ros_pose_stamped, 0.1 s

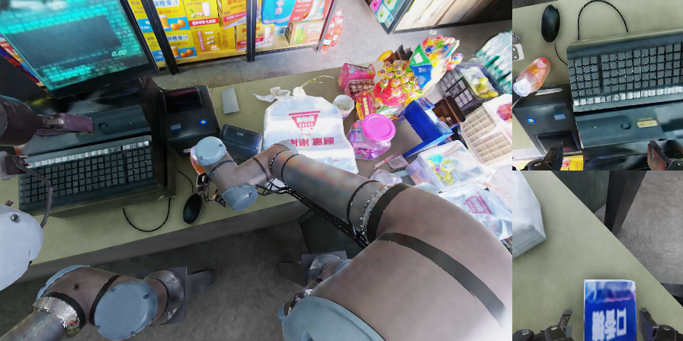R 315 23 27, -9 -13 -99, -84 55 0, 70. L 369 341 413, 46 -1 -89, 1 100 0, 88. Camera 83 -11 812, 38 -7 -92, -9 -100 4
right_pose: {position: {x: 0.3149, y: 0.0232, z: 0.0275}, orientation: {x: 0.474, y: -0.877, z: 0.037, w: 0.070}}
right_gripper: {position: 0.0702}
left_pose: {position: {x: 0.3686, y: 0.3411, z: 0.4131}, orientation: {x: 0.003, y: 0.971, z: -0.003, w: 0.239}}
left_gripper: {position: 0.0876}

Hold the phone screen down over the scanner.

right_pose: {position: {x: 0.3157, y: 0.0248, z: 0.0386}, orientation: {x: 0.474, y: -0.877, z: 0.038, w: 0.071}}
right_gripper: {position: 0.0872}
